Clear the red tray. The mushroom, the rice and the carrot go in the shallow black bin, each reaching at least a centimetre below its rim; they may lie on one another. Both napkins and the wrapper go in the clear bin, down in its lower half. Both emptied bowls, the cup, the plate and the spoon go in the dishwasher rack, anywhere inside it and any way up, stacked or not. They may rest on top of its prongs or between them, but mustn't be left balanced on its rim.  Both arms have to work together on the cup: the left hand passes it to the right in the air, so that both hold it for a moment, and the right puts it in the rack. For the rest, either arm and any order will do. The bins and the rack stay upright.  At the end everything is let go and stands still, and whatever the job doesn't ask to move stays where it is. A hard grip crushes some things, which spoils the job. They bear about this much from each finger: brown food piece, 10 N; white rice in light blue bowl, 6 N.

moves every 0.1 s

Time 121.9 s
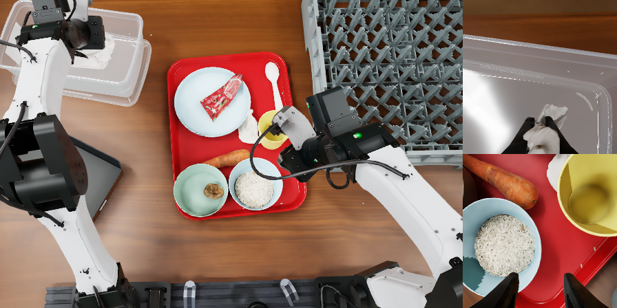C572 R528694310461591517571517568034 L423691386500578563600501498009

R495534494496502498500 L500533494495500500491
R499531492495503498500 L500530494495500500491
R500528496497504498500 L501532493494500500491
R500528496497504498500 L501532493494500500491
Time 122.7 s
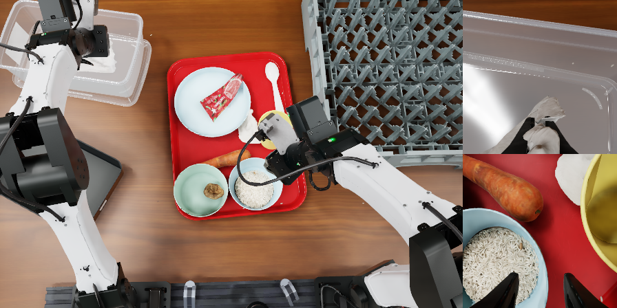C572 R523706311461591515571519568034 L423698386501579561600501498009

R504520494498503497500 L500524493495500500491
R504520494498503497500 L500523493496500500491
R505519493497503497500 L500521494496500500491
R507516493497504497500 L500521493496500500491
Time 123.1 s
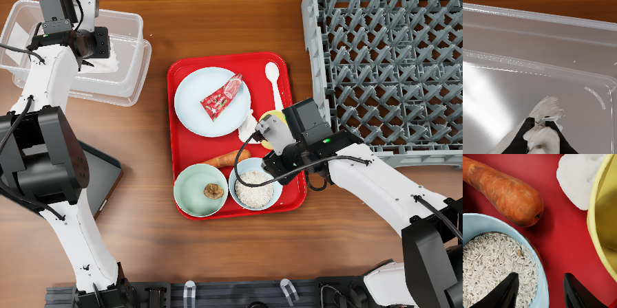C572 R522708312461591515571519568034 L423700386501579561600501498009

R508514493498504497500 L501519493496500500491
R508512493498503497500 L501518493496500500491
R508511493498503497500 L501518493496500500491
R508511493498503497500 L501517493496500500491
R508511493498503497500 L501517493496500500491
R508511493498503497500 L501518493496500500491
R508511493498503497500 L501517493496500500491
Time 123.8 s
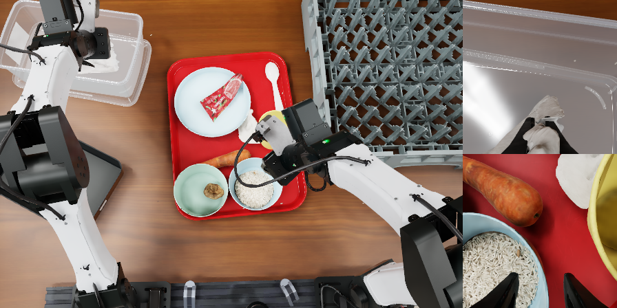C572 R522709312461591516571519568034 L423700386501579561600501498009

R507511493498503497500 L501517493496500500491
R506508495498502497500 L501517493496500500491
R503504498 L501518493496500500491
R503503499 L501517493496500500491
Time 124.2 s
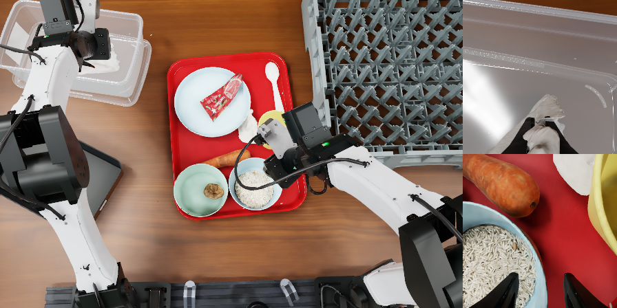C572 R523711310463592515573519566034 L423701386501580560600500498009

R502503499 L501515494497500500491
R502503499 L500512495
R502503499 L500511495
R502502499 L500510496
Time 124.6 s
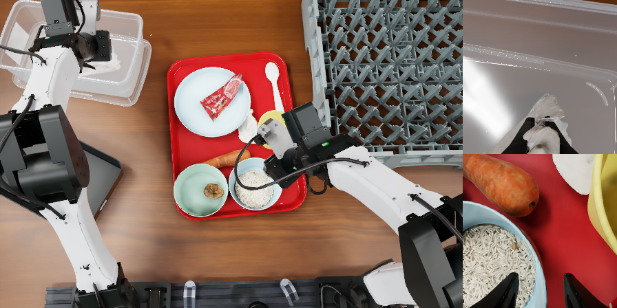C572 R523711310463592515573519566034 L423702386501580560600500498009

R502502499 L500510496
R502502499 L500510496
R502502499 L500509496
R502502499 L500509496
R501502499 L500510496
R501502499 L500509496
R501501499 L500509496
L500510496
L500510496
R501501499500500500473 L500509496498500500540
R501501499500500500473 L500509496498500500540
